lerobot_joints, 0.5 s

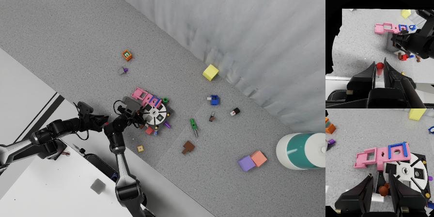R joints 54 122 -109 -35 61 60, 402 53 73, 66 -1 -75, 12 -99 12, 32. L joints -24 59 -39 -6 28 -37, 261 151 108, 66 -33 -67, 5 -87 48, 16. Camera 274 -165 1503, 13 9 -99, 61 -79 1
{"right_j1.pos": 53.7, "right_j2.pos": 122.0, "right_j3.pos": -109.1, "right_j4.pos": -35.4, "right_j5.pos": 61.2, "right_j6.pos": 60.0, "right_grip.pos": 33, "left_j1.pos": -23.7, "left_j2.pos": 58.8, "left_j3.pos": -39.1, "left_j4.pos": -5.8, "left_j5.pos": 28.1, "left_j6.pos": -37.4, "left_grip.pos": 16}

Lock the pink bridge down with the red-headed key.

{"right_j1.pos": 53.5, "right_j2.pos": 119.6, "right_j3.pos": -109.0, "right_j4.pos": -39.8, "right_j5.pos": 61.1, "right_j6.pos": 60.5, "right_grip.pos": 32, "left_j1.pos": -23.5, "left_j2.pos": 60.8, "left_j3.pos": -39.1, "left_j4.pos": -9.5, "left_j5.pos": 23.9, "left_j6.pos": -37.1, "left_grip.pos": 0}
